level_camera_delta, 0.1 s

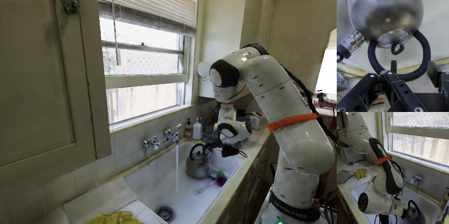R 269 549 1002, -48 68 55, -84 -18 -52, 50. Camera 614, 0 28 96, 100 -1 0

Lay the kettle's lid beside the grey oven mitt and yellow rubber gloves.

R501510514505503498501
